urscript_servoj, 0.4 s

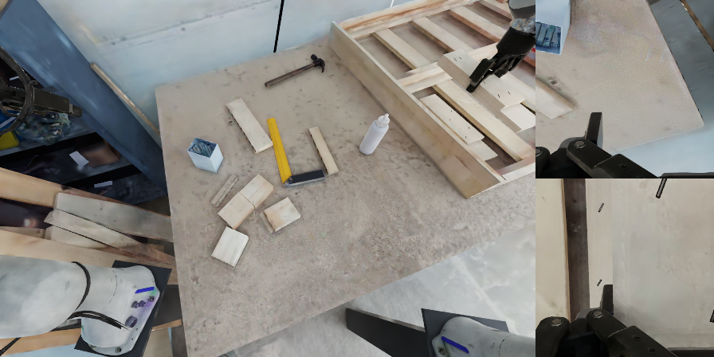R joints -7 48 1 -55 -3 98 -35, 741 -569 196, -9 -4 -100, -46 89 1, 77. L joints 3 -62 9 -160 5 127 5, 350 539 384, 48 0 -88, -1 100 0, 88. Camera 70 9 684, 47 13 -88, 14 -99 -7
servoj([-0.1209, 0.8458, 0.0136, -0.9572, -0.0532, 1.7148, -0.6023]) # right
rq_move(34) # right
servoj([0.0460, -1.0892, 0.1542, -2.7930, 0.0887, 2.2102, 0.0877]) # left
rq_move(0) # left

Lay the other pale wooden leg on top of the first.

servoj([-0.1446, 1.0898, -0.0039, -0.7399, -0.0702, 1.7116, -0.6280]) # right
rq_move(148) # right
